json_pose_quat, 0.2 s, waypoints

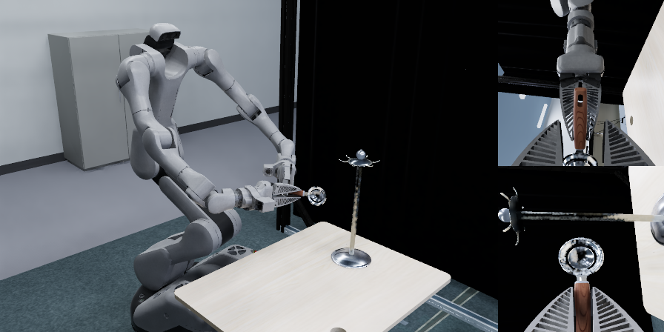R 503 -56 255, 49 86 -11, -6 -10 -99, 21. L 433 -8 251, 49 -87 6, -6 -10 -99, 54. Base. Camera 1266 -1551 970, -51 79 -34, 84 54 0
{"right": {"position": [0.503, -0.056, 0.255], "rotation": [0.644, -0.721, 0.192, -0.171], "gripper": 0.021}, "left": {"position": [0.433, -0.008, 0.251], "rotation": [0.151, -0.209, 0.654, -0.711], "gripper": 0.054}, "base": [0.000, 0.000, 0.000]}

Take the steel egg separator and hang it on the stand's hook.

{"right": {"position": [0.503, -0.057, 0.254], "rotation": [0.643, -0.722, 0.192, -0.171], "gripper": 0.000}, "left": {"gripper": 0.055}}
